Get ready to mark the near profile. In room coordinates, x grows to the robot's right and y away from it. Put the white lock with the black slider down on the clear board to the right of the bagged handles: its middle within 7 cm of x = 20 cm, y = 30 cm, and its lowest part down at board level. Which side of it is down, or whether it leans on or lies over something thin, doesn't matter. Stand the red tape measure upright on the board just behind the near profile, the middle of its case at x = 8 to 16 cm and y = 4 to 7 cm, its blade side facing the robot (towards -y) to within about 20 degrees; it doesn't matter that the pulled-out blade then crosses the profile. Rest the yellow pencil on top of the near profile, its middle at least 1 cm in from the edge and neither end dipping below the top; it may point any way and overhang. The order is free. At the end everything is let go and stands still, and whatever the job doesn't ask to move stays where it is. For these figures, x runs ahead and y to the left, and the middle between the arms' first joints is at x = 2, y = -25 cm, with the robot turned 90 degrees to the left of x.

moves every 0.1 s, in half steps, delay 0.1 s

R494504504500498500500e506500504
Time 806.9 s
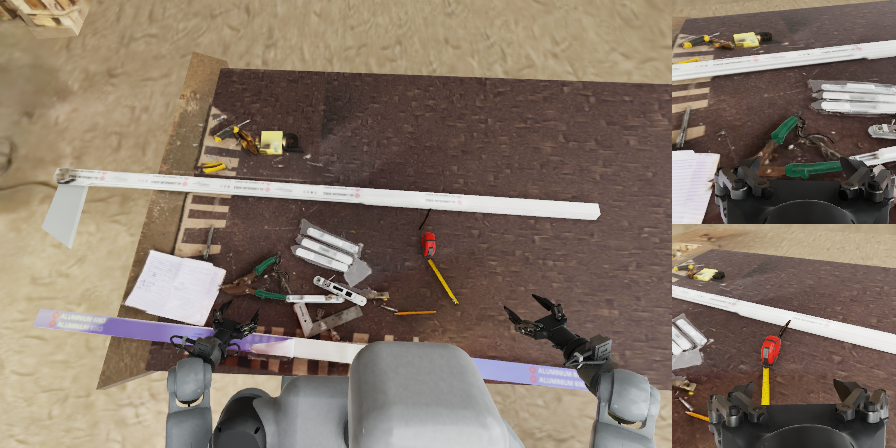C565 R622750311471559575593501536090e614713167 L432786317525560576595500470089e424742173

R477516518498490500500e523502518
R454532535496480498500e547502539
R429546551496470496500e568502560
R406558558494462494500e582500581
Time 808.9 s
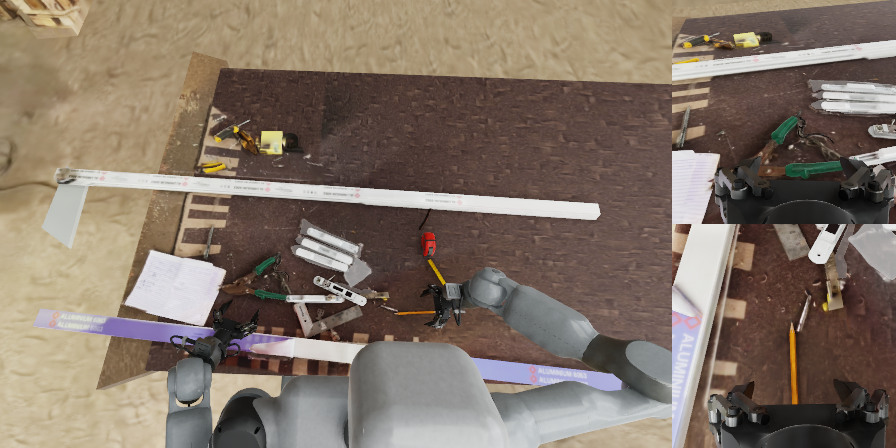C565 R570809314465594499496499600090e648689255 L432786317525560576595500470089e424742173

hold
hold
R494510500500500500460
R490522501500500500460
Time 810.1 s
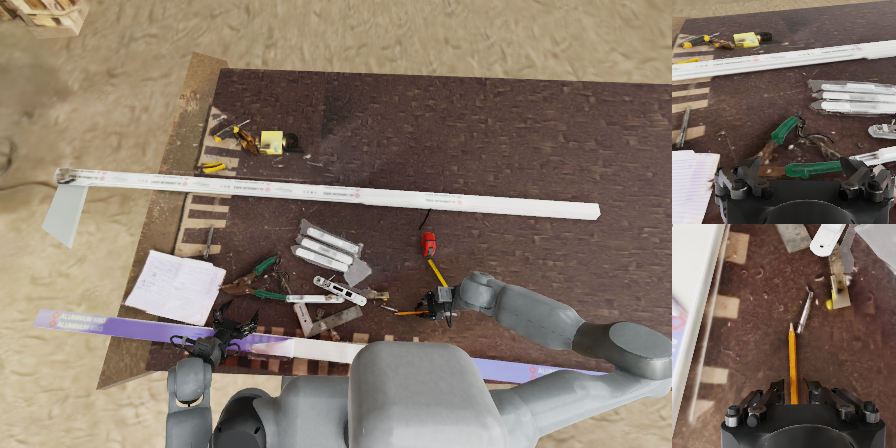C565 R567818315465594500496499600023e645688265 L432786317525560576595500470089e424742173

R496508500500500500491
R498506498498500500491
R498504498500500500495
R498502500500500500492
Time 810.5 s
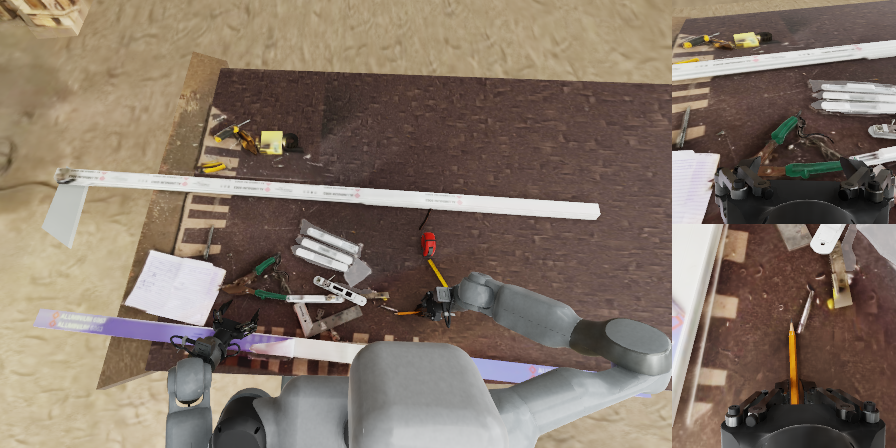C565 R566819315465594500496499600012e645688266 L432786317525560576595500470089e424742173

R498500498500498500494
hold
hold
hold
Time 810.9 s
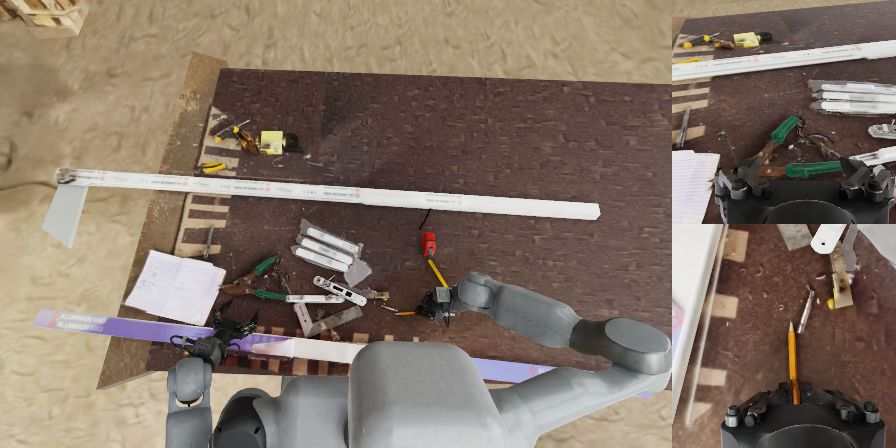C565 R566819315466594499496499600007e645688266 L432786317525560576595500470089e424742173

hold
R500494500
R500488500
R498480500
R500474500
R500472500
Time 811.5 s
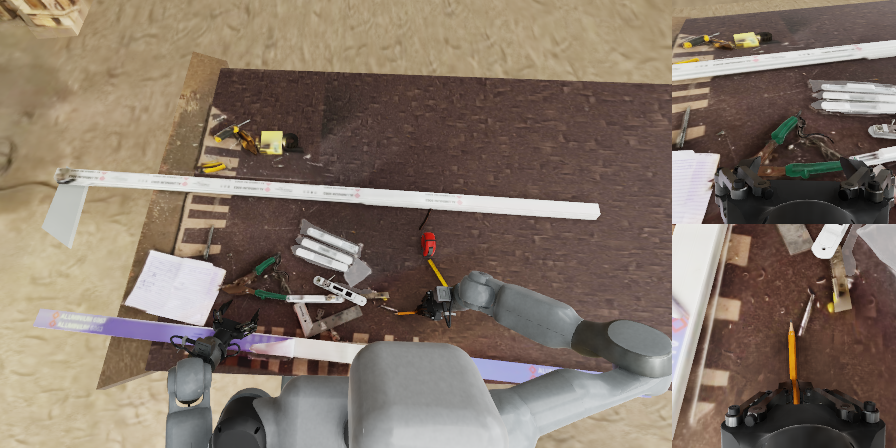C565 R566815314465594499495499600007e645688264 L432786317525560576595500470089e424742173

R498472500
R496474498
R496474498
R498484500
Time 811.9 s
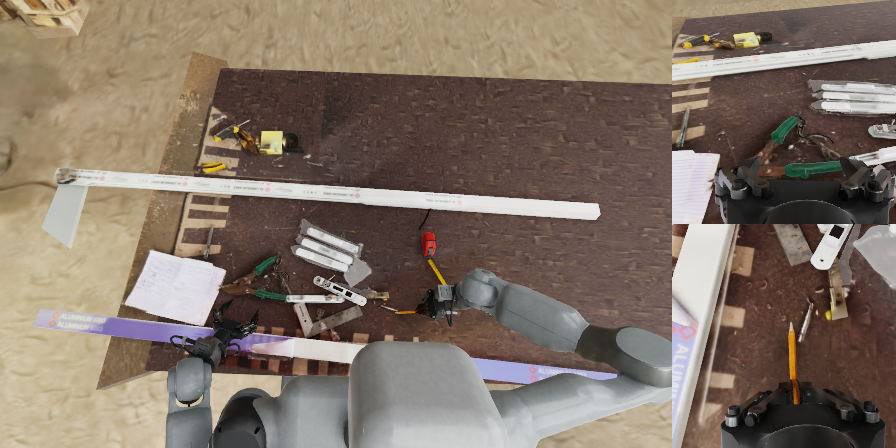C565 R565811314466594499495499600007e646687261 L432786317525560576595500470089e424742173

R498494502
hold
hold
R492498503e498498506
R470492506502500504500e493492520
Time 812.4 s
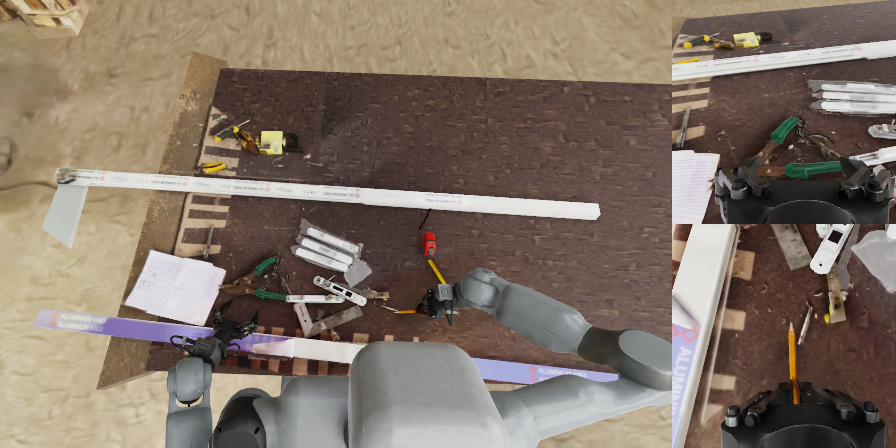C565 R565809315465594499496499600007e646686262 L432786317525560576595500470089e424742173

R439484510505498508500e483482543
R410478510505496510500e472474564
R386476506505494510500e460468585
R369476495503494510500e446466598
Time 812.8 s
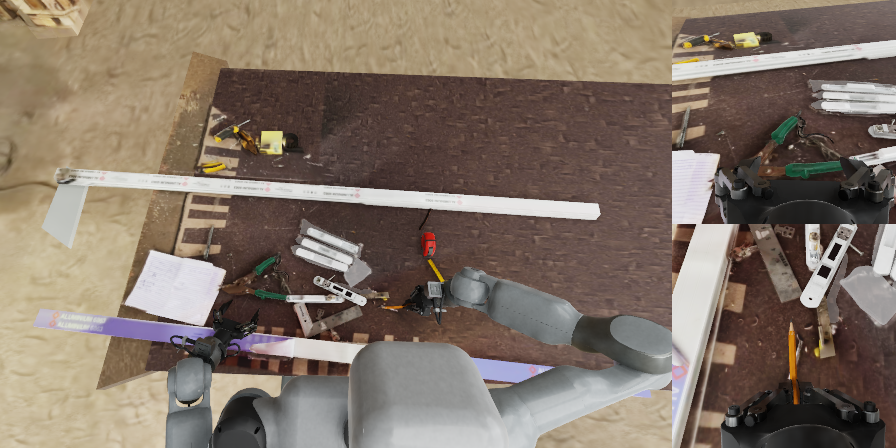C565 R551805318460591503496495600007e642683270 L432786317525560576595500470089e424742173

R362478479501494510500e433464605
R361484463499494508500e419464608
R366492445496496504500e405468609
R379500428e395474603
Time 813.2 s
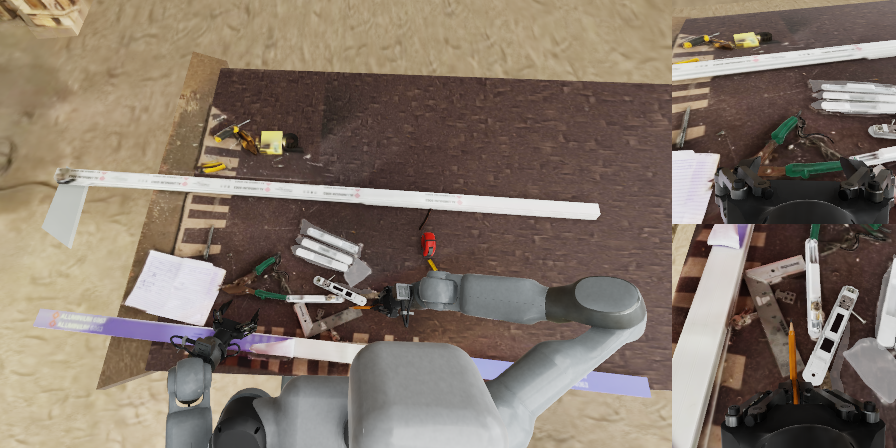C565 R520800314452588504498494600007e626676292 L432786317525560576595500470089e424742173

R400508414496496496500e386478596
R420516405493496492500e383484584
R441520404493496488500e383490572
R462522406495494486500e388494560
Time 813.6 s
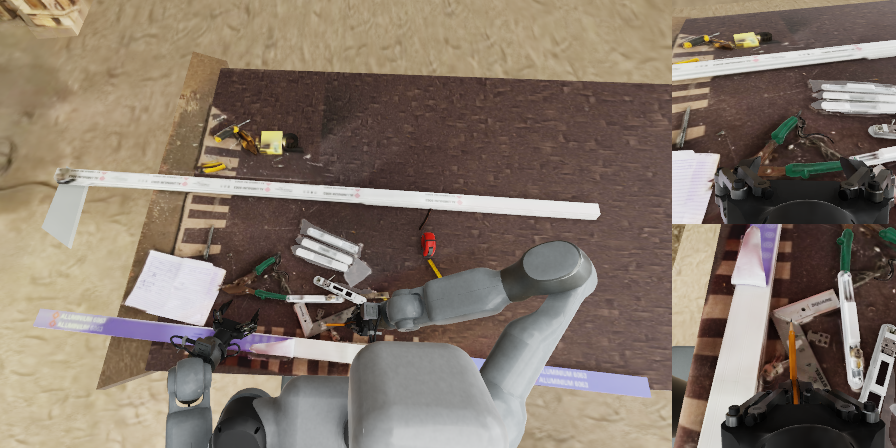C565 R503803298456590502499498600007e605672308 L432786317525560576595500470089e424742173

R478520415497494486500e399498547
R491518428497494486500e416500534
R498514444499496488500e435502522
R502510466499496492500e459502513
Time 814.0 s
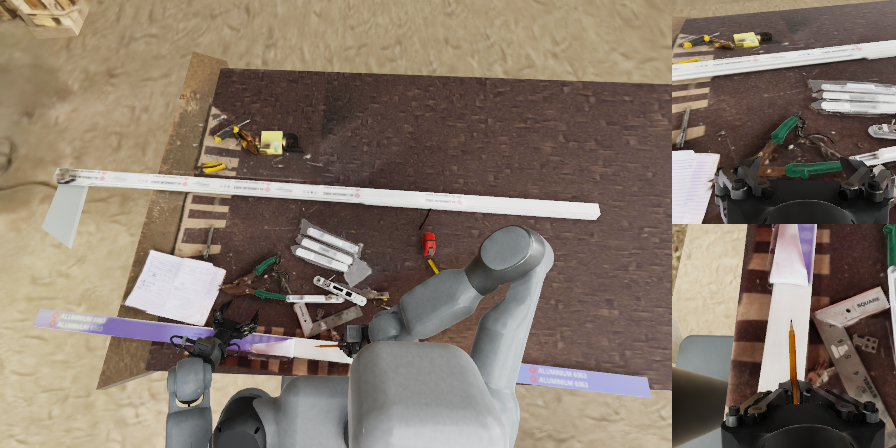C565 R501806286464593500497499600007e590672315 L432786317525560576595500470089e424742173

R501504480e482500505
R502502496
hold
hold
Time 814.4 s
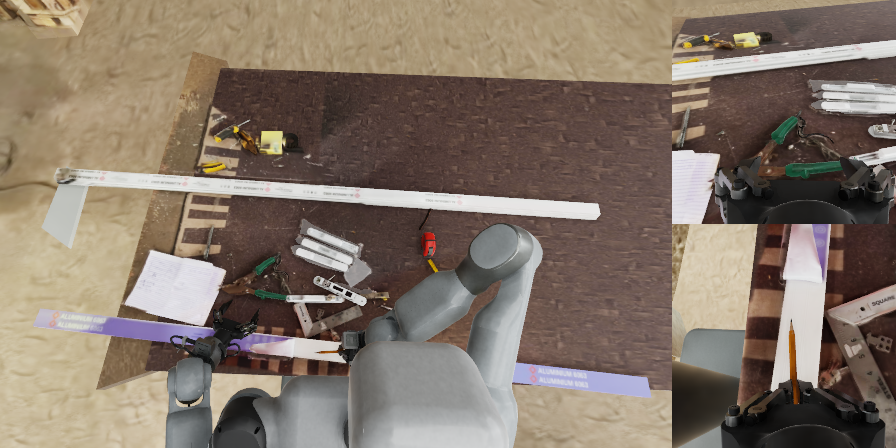C565 R500806283466594499495499600007e585672317 L432786317525560576595500470089e424742173

hold
R501506490
R501512480
R500512474
R501514478e505534508
R501518482e509538507
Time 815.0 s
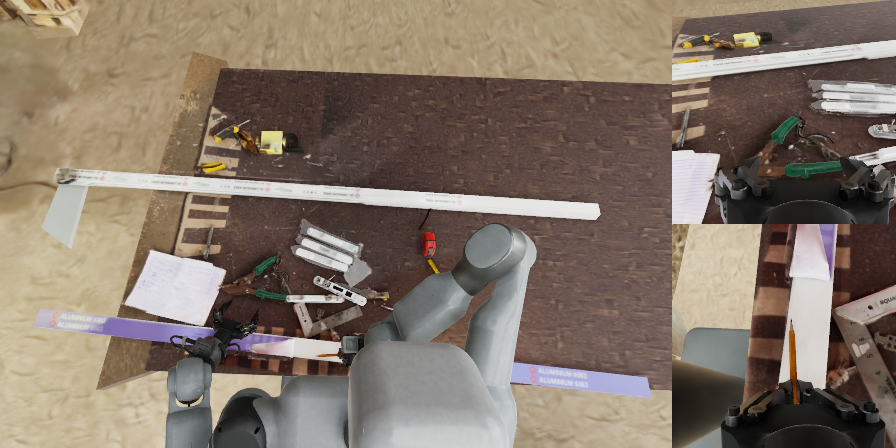C565 R501809280466594499495499600007e584676318 L432786317525560576595500470089e424742173

R499516488
R500514496
R500512504
R500510502
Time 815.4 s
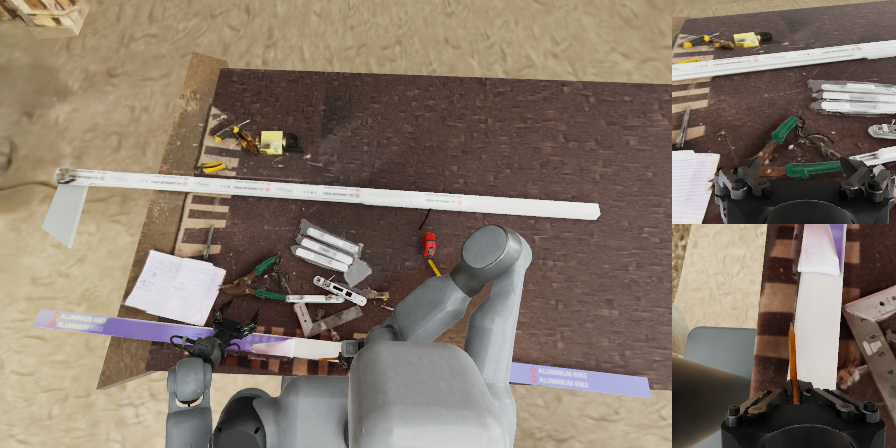C565 R501811278466594499495500600007e585680319 L432786317525560576595500470089e424742173

R500506502500502502515e508512501
R500502502500502500515e508510499
R500502502500502500512
hold
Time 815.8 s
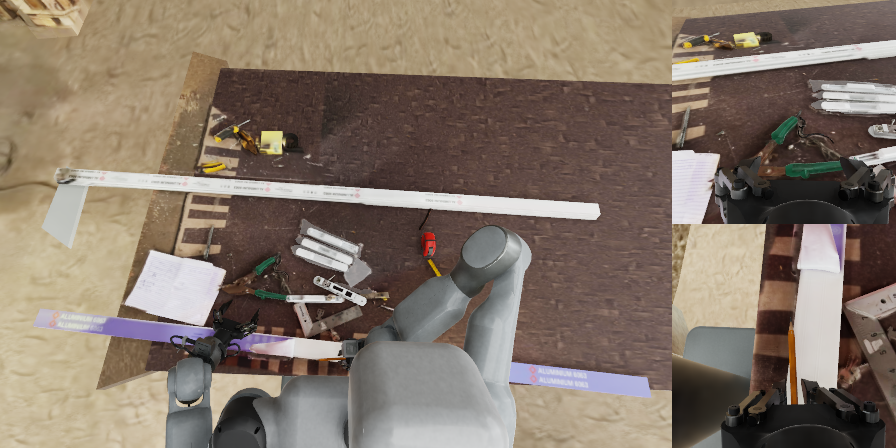C565 R501812278466594499496500600020e585682319 L432786317525560576595500470089e424742173

hold
hold
hold
R500494502500500500520
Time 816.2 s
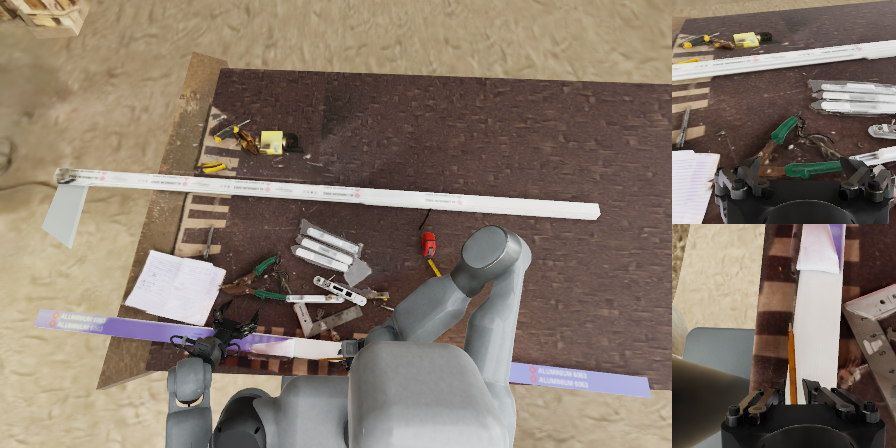C565 R501812278466594499496500600021e586682319 L432786317525560576595500470089e424742173

R500488500500500500520
R500480500500500500514
R500476498
R500474500
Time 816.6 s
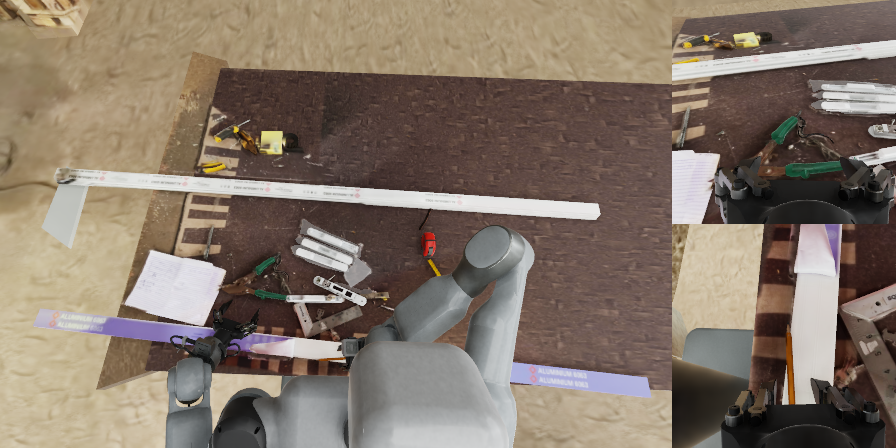C565 R500809279466594499496499600041e587679319 L432786317525560576595500470089e424742173

R500474500
R500474500
R500474502
R500484500e498474494
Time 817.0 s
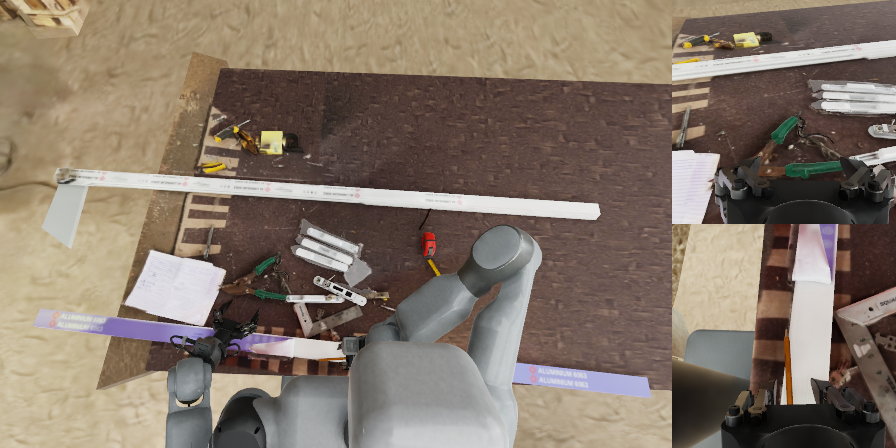C565 R500805279466594499496499600041e588676317 L432786317525560576595500470089e424742173

R500492500e492482497
R504498496
R504500494
R502500494
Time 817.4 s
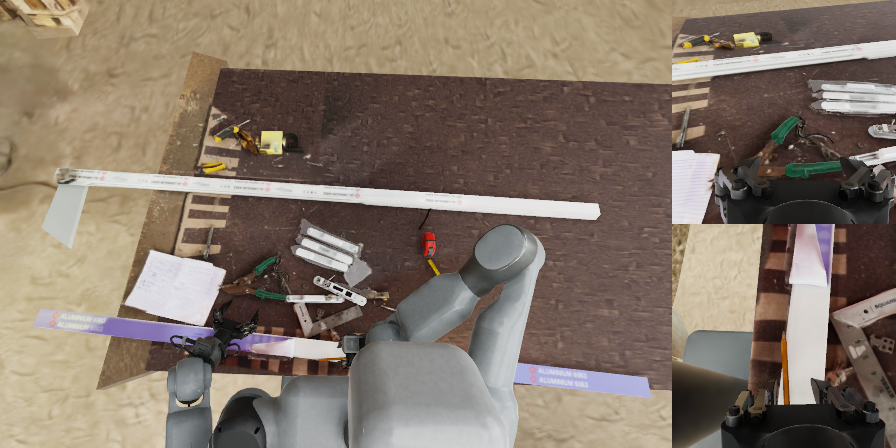C565 R501804280466594500497499600041e588673317 L432786317525560576595500470089e424742173

R500498494
R500500496
hold
hold
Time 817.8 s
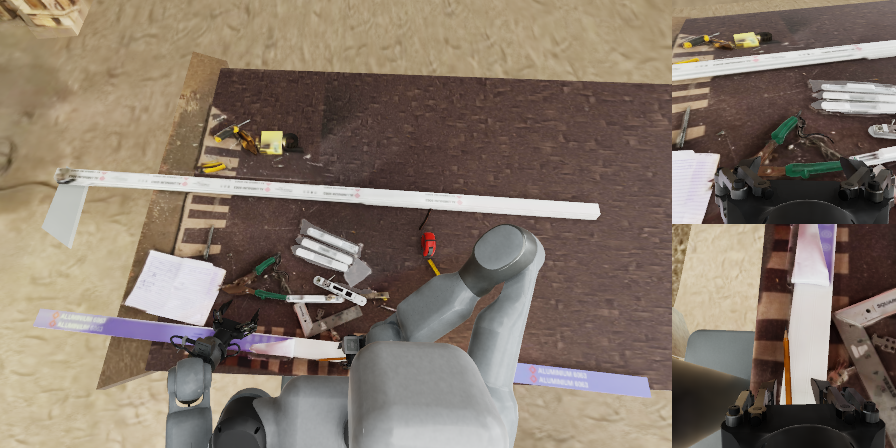C565 R501804280466594499496499600041e588673317 L432786317525560576595500470089e424742173

hold
R497504522500506500500e502500500
R494518585502522496500e506498498
R495528665502542494500e512498495
R497526719504554498500e518498493
R506512734504558502500e520498493
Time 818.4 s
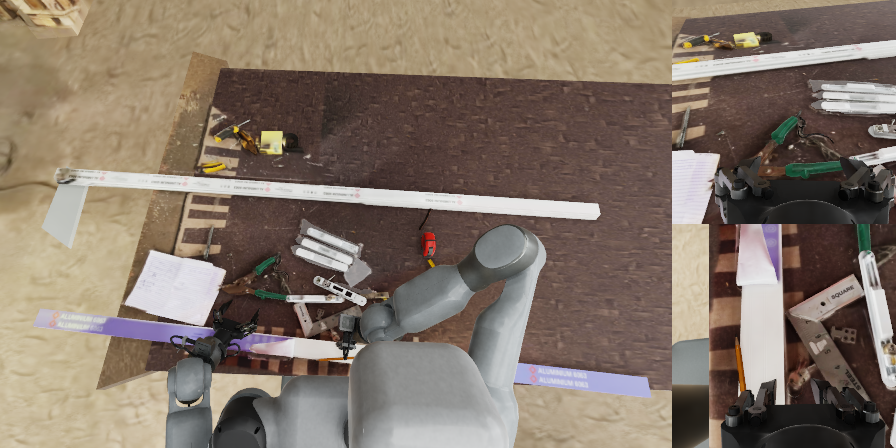C565 R500808300468595504515500599041e589673316 L432786317525560576595500470089e424742173

R512500706504550504500e518498493
R513494641504534504500e512500495
R508496564502516502500e506500498
R505500518
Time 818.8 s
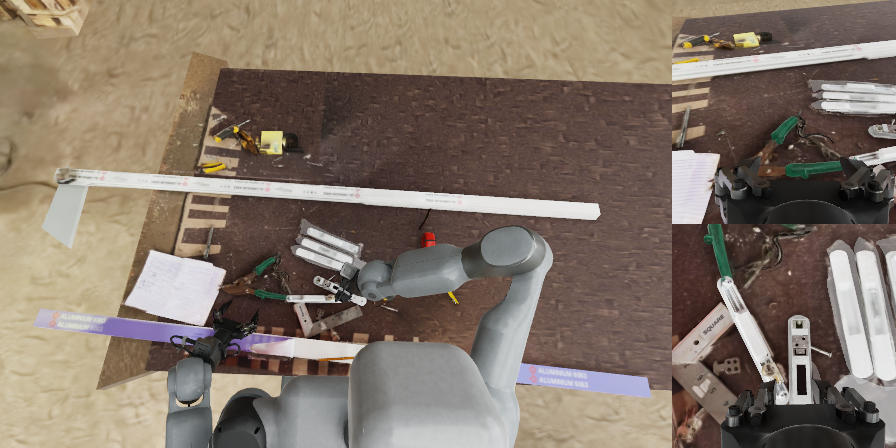C565 R501808334469594516544499590041e591673315 L432786317525560576595500470089e424742173

R502500504
R502500504
R502500504
R502500504
R502500504
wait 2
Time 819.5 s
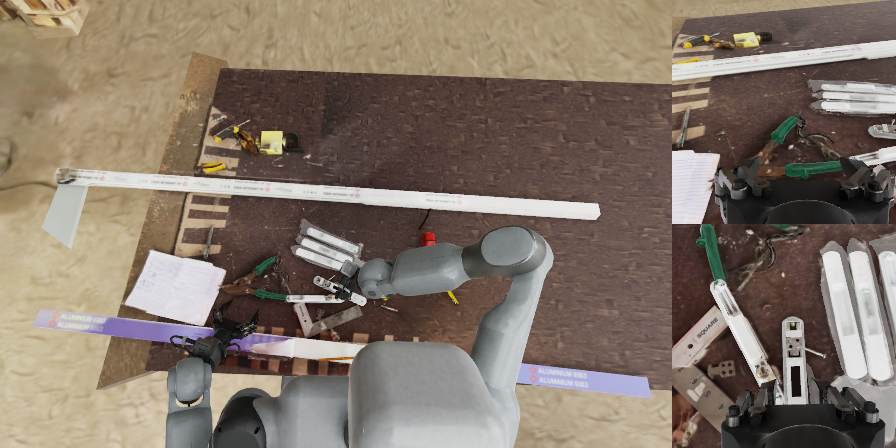C565 R501808334469594516544499590041e591673316 L432786317525560576595500470089e424742173

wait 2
R494510504
R487518509500498500500
R482522507
R482522505
R484522503
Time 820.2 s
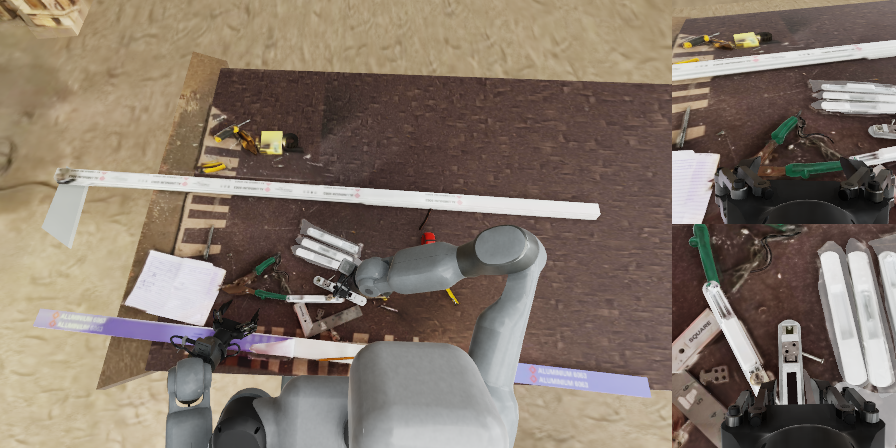C565 R499812337470594516544499590041e589675317 L432786317525560576595500470089e424742173

R484522503
R486522503
R486522501
R490518499
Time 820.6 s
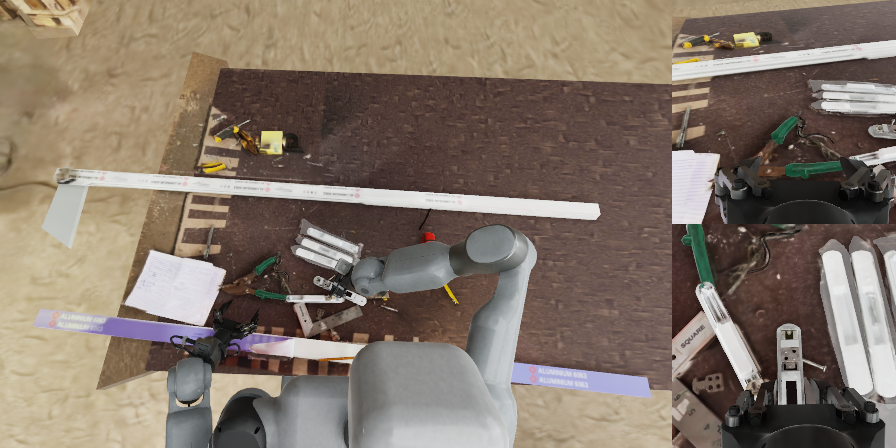C565 R497815338469594516544499590041e586678319 L432786317525560576595500470089e424742173

R494516496
R494512498
R496510498
R496506498
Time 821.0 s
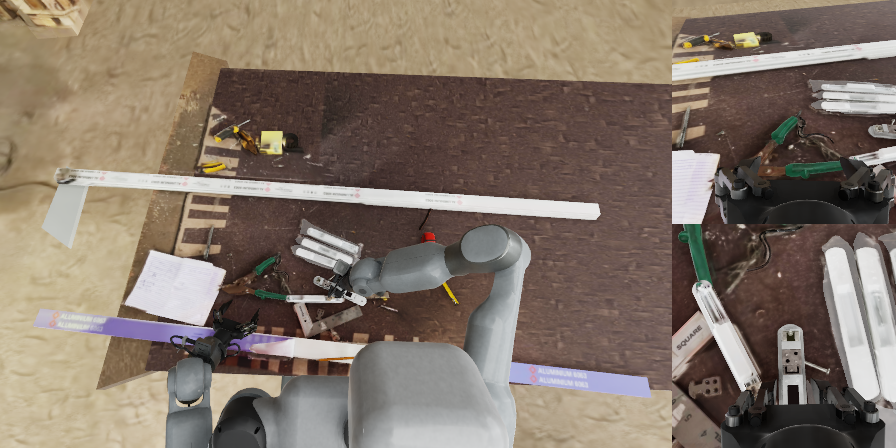C565 R496818338469594516544499590041e585681319 L432786317525560576595500470089e424742173

R496506498e506514502
R496504498500498500460e506512502
R498502498500498500460
R500500498500498500470
